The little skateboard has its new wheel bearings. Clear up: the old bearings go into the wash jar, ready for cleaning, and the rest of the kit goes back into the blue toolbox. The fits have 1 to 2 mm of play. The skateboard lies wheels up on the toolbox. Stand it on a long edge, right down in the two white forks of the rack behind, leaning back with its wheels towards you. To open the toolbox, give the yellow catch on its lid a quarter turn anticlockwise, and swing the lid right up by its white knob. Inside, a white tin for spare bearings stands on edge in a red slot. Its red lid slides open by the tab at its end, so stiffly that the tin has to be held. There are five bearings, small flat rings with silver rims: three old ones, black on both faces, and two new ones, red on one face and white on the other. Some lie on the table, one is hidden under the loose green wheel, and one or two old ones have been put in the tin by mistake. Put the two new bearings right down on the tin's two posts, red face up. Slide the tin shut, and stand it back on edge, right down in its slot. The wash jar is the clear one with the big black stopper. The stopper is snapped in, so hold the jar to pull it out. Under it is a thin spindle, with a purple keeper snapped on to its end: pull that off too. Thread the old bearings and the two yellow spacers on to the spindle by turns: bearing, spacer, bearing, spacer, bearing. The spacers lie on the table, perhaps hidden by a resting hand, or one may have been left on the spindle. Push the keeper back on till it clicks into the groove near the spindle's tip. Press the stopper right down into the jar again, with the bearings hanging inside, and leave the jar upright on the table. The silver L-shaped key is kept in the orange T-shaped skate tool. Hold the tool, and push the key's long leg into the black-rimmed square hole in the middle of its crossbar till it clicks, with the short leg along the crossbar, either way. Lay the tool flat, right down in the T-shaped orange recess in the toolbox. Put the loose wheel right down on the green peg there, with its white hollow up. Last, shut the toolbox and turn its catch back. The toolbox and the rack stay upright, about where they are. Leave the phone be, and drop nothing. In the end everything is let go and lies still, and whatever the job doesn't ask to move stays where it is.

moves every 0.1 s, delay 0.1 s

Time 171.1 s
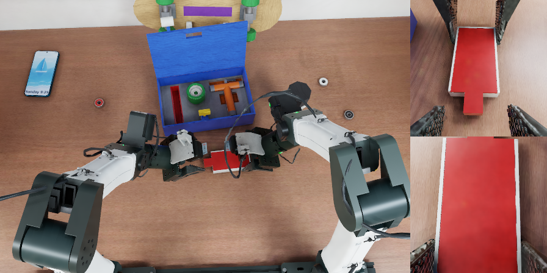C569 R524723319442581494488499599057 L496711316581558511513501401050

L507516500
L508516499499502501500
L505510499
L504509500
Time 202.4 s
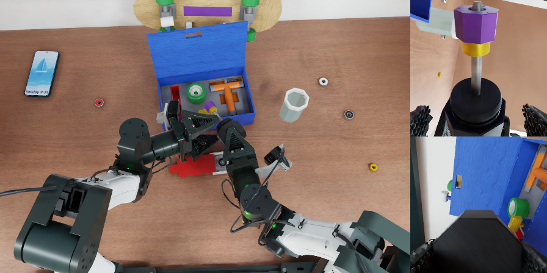C569 R514682323480509598519598495056 L505682327593508536502402519074

L510501504
L506501503
L505501503
L506502504
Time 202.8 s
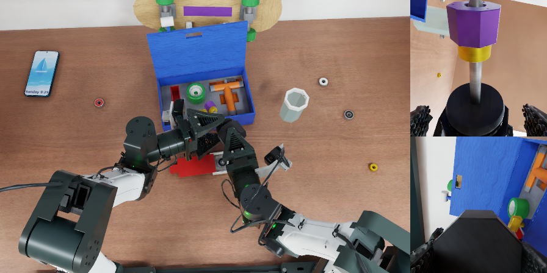C569 R514682323480509598519598495056 L508682328593508535502402518074

L507502504
L507502504
L504501504
L502502503
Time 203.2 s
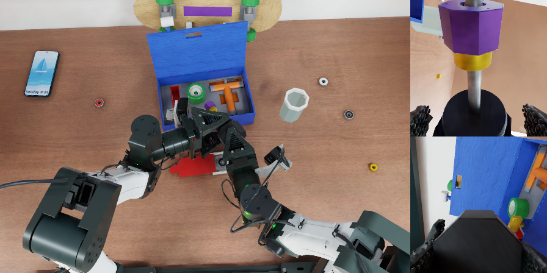C569 R514682323480509598519598495056 L511682329593508535502402518074

L500501502
hold
hold
L500501500500500500460
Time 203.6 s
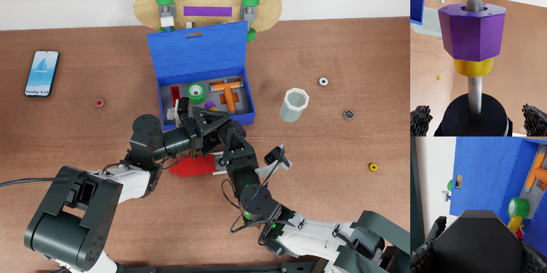C569 R514682323480509598519598495056 L511683329593509536502402518074

L500501500500500500460
L500501500500501500460
L500500500501501500460
L500500500501500500460
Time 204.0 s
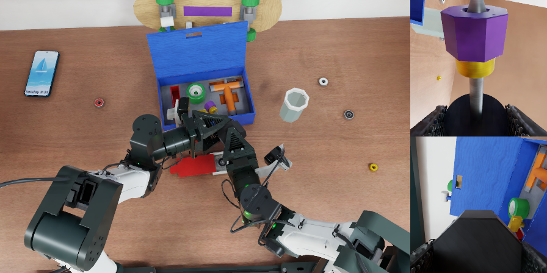C569 R514682323481509598519598495056 L511683330593509536502402518047

L499500500501500500460
hold
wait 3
R500499500500500500520
R500499500500500500520
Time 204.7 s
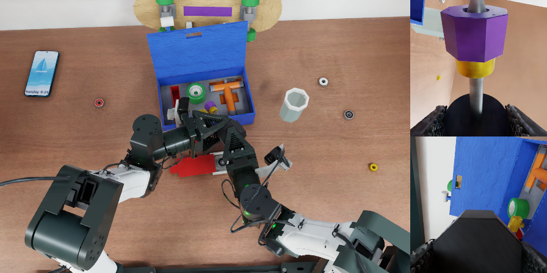C569 R514682323481509598519598495058 L511683330593508536502402518047

R500499500500500500517
hold
hold
hold
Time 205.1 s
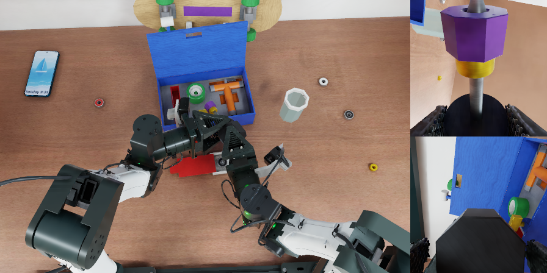C569 R514682323480509598519598495075 L511683330593509536502402517047

R504498486
R507496471
R509490467499496495500
R512488471498494488500
R510486484501496493500 L500492500
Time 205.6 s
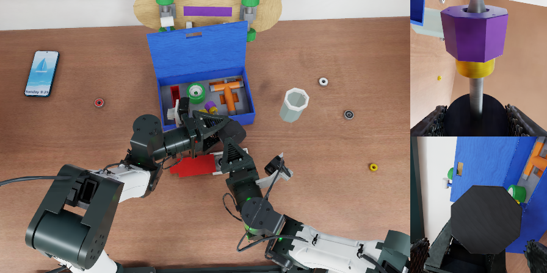C569 R514679313474513596526596493075 L511683330593509536502402517047

R505492493502498496500 L500484499
R502507498500499495500 L492481487503501502490
R502509499499500495500 L484478476508502502490
R502507499499500496500 L478484465511504503490
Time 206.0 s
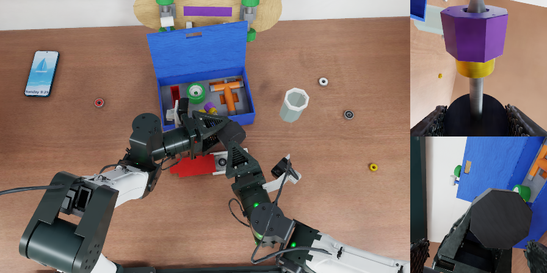C569 R515676312472511595526597496075 L509679327593510536504401516047

R502507499500500496500 L476496460510505505490
R502506499 L477500457509507506490
R502506499 L484499466508507505490
R501505499 L485500465513509506490
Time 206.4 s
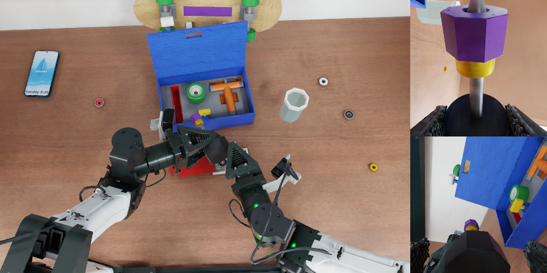C569 R515677311472512595528596496075 L501677316593512535510401508047

R501503500 L484505461517510508490
L487505466515510507490
R499499497499495494500 L491505469518511507490
R498497493498490488500 L492508469520513508490
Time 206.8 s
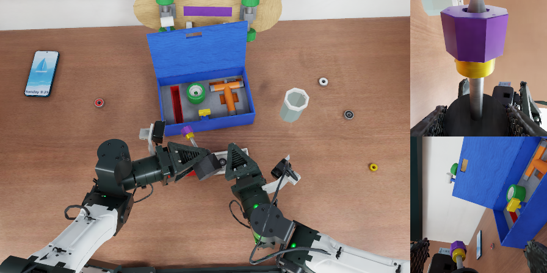C569 R515679311472515595533594495075 L496678308594515531518402494047

R495490490498485486494 L493515468523514509490
R491482490500482487494 L495516470526515508490
R488477492501482487494 L497519474527516507490
R486475492501481487500 L499522475526516507490
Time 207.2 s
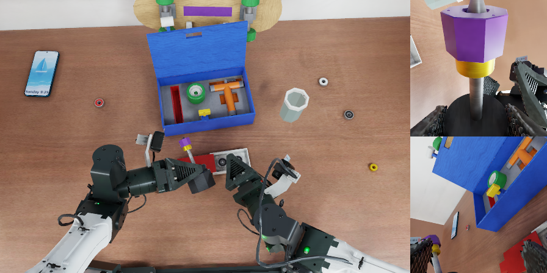C569 R515682306462528588553585496068 L494683301595519525526408471047

R487476492501481487500 L501521477526517506490
R488476492501481487500 L502520478526517506490
R488478491501481487495 L504517480526517505490
R488481491501480487495 L505514482527517503490
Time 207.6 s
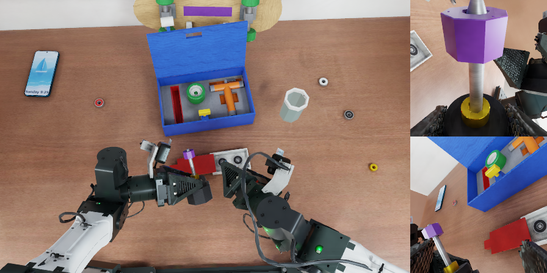C569 R513681302453541578569572504064 L494690296596522517528420447047

R489483491501480487495 L507513484527517502490
R490483490500480486500 L508512485527517501490
R489480490501481486500 L511511484527518500490
R489478491501481486500 L512509485527518499490
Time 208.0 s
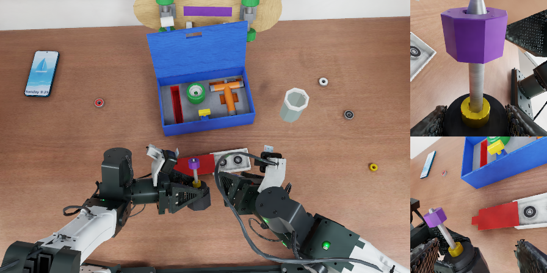C569 R512682298448554566580557516060 L496696294596524510524438425047

R490479492501481486495 L513508486527518498490
R491479492500481486495 L513507487526518497490
R491479492501482487495 L514505487526518496490
R490478493501482487500 L514503489527518495490
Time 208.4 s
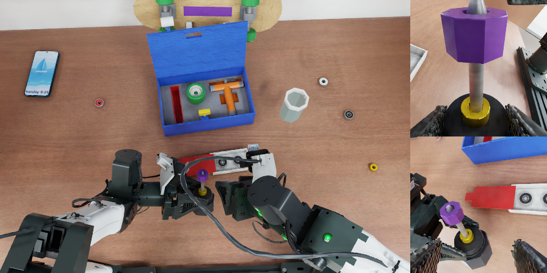C569 R510681293449568553586540531054 L499702291597525502513459410047

R491479493501482486500 L514502489527517494490
R490480492500481486500 L514503488526517493490
R491480492500481487495 L514504487523516493490
R490481490500481487495 L513504486520515493490
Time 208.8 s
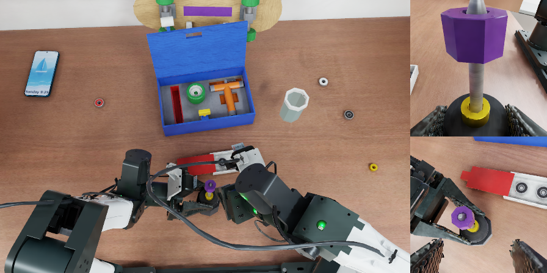C569 R510679290457580541586524545050 L503705289597523496499486401047

R489481490500481487500 L509510488514512494490
R489482490500481487500 L505517490507509495490
R490482491500481487495 L503518490501507496490
R490483491500481486495 L503515490499506496490
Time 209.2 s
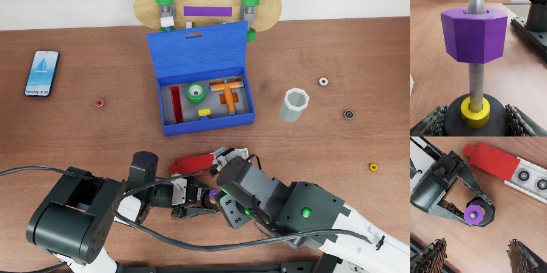C569 R509677286467590530579509561046 L504711289597522493493500400047

R490489493500484489500 L503506490498506496490
R490495496501486491500 L502504490496505498490
R493504500501492495500 L501504491495503500490
R494508503502496499500 L501504491495503500490
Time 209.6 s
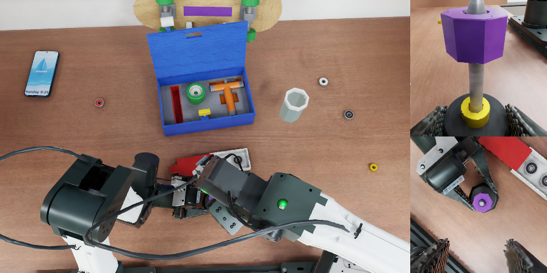C569 R508679283475594522569501573044 L505711289598519491490503401047

R496510504 L501504491495503500490
R500511502 L501504491495503500490
R501510501 L501504491496503500490
R500507502 L500504492496502500490
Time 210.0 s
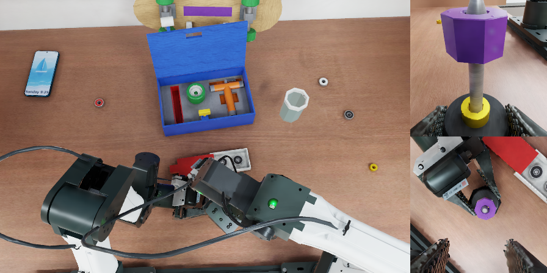C569 R506682284474594523567501574044 L505711288598518490489502401047

R501508502 L500504493497502500490
R501507502 L500504493496501501490
R500507502 L500504494497501501490
R500507502 L500504494497501501490
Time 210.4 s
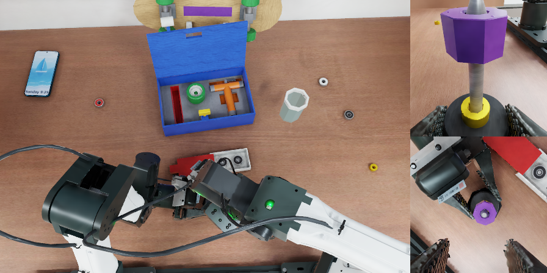C569 R506685284474594523567500574044 L505711288598518489488502401047

R501505502 L500503494
R501503502 L500503495
R501500502 L500503495
R501499502 L500503495
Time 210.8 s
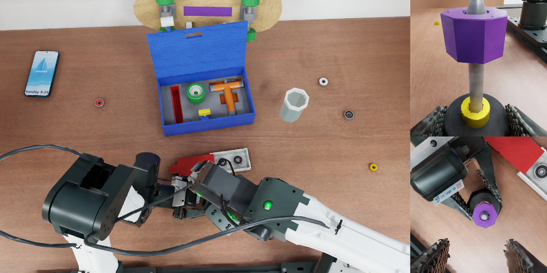C569 R506687284474594523567500574044 L505711288598518489488502401047

R501499502 L500503495
R501499502 L500503495
R501499502 L500503495
L500503495
L500503495
R500501502500496500500 L500503495
R500503502500491500500 L500503495
R500505502500484500500 L500503495
R499507502499479500500 L500503495
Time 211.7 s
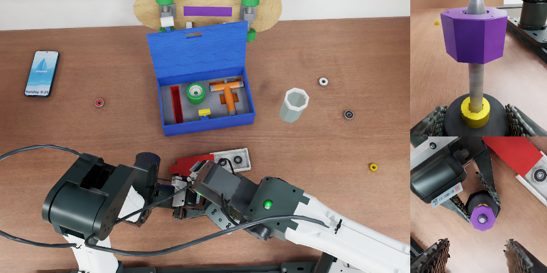C569 R506688285473593523563499578044 L505711288598518489488502401047

R498508501499475500500 L500503495
R498509500499472500500 L500503495
R498510499498473500500 L500503495
R497510498498474500500 L500503495
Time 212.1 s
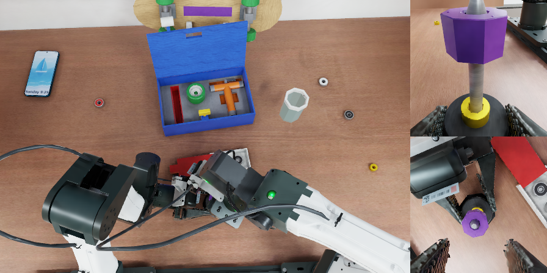C569 R507690287469593518545497589044 L505711288598518489488502401047

R494511498498480500500 L500503495
R493512498498485501500 L500503495
R493512498498490501500 L500503495
R496508497497494500500 L500503495
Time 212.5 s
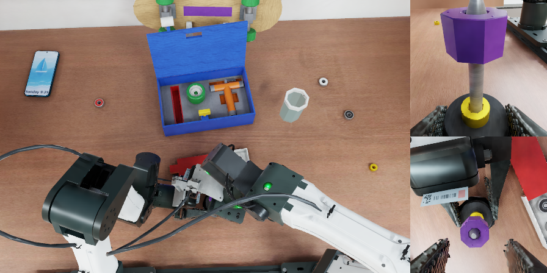C569 R505693288467593514530496595044 L505711288598518489488502401047

R496507497497496500500 L500503495
R496507498497498501500 L500503495
R495508499497498501500 L500503495
R495510498497498501500 L500503495
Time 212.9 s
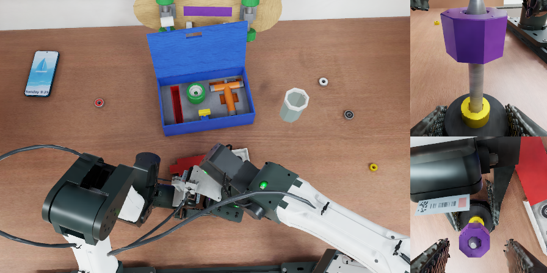C569 R505695288467593513528496596044 L505711288598518489488502401047

R496508498497499501500 L500503495
R498506496497499500500 L500503495
R498503496497499500500 L500503495
R498502497497499501500 L500503495
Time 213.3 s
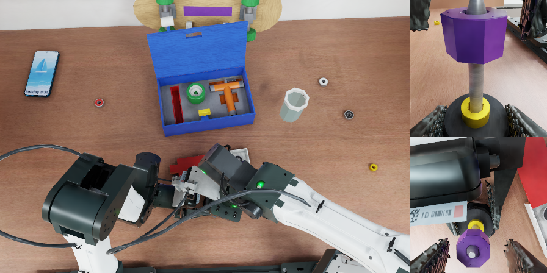C569 R504696289467593513528497596044 L505711288598518489488502401047

R498502497497499501500 L500503495
R498502496497499501500 L500503495
R498502497 L500503495
R499501498 L500503495
L500503495
